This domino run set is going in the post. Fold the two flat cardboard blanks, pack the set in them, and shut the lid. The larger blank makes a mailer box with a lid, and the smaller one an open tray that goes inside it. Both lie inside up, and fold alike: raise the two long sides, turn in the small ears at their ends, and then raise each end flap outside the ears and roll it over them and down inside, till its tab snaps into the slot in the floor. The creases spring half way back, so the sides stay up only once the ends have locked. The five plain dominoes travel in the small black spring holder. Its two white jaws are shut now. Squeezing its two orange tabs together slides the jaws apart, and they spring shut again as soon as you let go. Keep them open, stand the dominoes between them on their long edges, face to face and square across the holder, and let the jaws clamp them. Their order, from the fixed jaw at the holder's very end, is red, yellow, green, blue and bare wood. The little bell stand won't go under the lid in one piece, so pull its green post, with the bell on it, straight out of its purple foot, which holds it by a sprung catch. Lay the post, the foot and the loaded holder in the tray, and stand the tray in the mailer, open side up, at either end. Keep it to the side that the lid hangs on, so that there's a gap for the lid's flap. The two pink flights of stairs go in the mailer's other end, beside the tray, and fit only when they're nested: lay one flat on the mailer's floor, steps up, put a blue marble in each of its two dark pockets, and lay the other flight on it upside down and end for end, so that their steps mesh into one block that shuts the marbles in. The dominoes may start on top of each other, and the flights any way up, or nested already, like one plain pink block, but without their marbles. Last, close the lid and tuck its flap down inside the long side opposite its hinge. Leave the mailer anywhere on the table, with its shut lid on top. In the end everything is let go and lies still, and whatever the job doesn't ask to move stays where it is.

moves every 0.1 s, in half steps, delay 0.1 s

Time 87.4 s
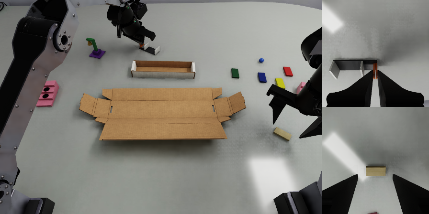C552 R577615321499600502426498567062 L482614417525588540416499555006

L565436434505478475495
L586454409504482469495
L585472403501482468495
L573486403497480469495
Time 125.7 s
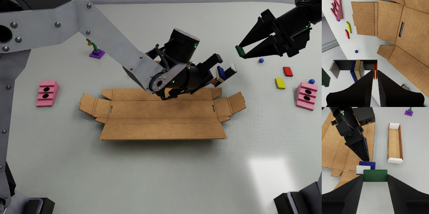C552 R547585364421561501501499600041 L536604357569554547438578501007

R428536470498504523490
R465558480499500510490
R493538493
R500512496
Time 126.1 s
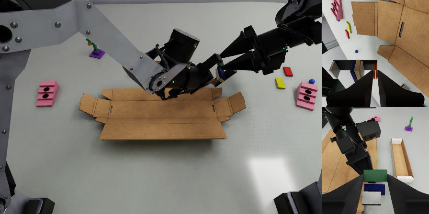C552 R535591359413549503504501600041 L536604357569554547438578501007

hold
R501492502
R502494503
R500492504
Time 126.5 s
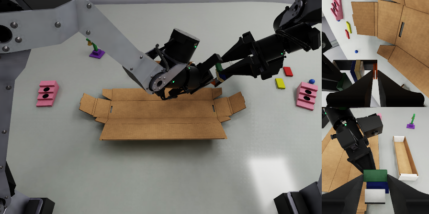C552 R535592358412548502504503600041 L536604357569554547438578501007

R499494503
hold
hold
hold
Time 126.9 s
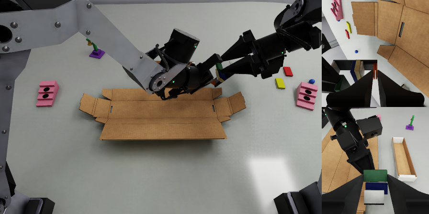C552 R535592359412548503504502600041 L536604357569554547438578501007

hold
R510506501
R517510501
R520512501
R512512500
R507512500
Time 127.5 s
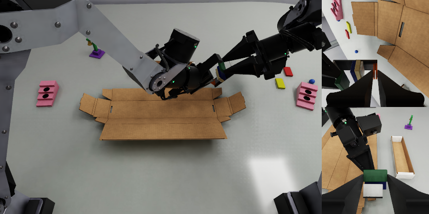C552 R537592359412548504504500600041 L536604357569554547438578501007

R506514498
R506516498
R506518498
R504514500
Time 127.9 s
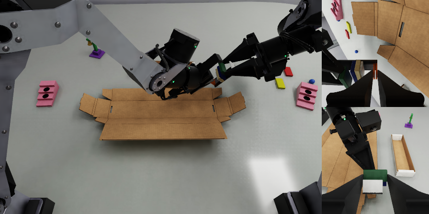C552 R538594359412548503504501600041 L536604357569554547438578501007

R504508500501500497520
R502504499501500497520
R501504497499500498513
R501504497
